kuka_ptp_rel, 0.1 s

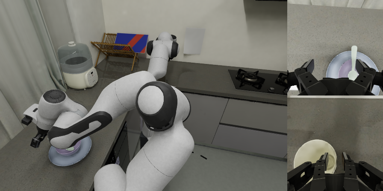R joints -90 46 -1 -76 17 150 -63, 3 -1154 135, 13 -49 -86, -99 -11 -9, 30. L joints 40 -42 -73 -148 -56 153 -38, 467 86 205, 52 -2 -85, 2 -100 4, 85. Camera -114 472 816, 18 -79 -58, -97 -22 0

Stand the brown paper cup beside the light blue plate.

R: PTP_REL {A1 0.24, A2 0.04, A3 -0.25, A4 0.01, A5 -0.21, A6 0.16, A7 0.25}
R: GRIP(29.5)
L: PTP_REL {A1 -0.02, A2 -0.05, A3 0.18, A4 -0.02, A5 0.11, A6 -0.17, A7 0.08}
L: GRIP(85.0)
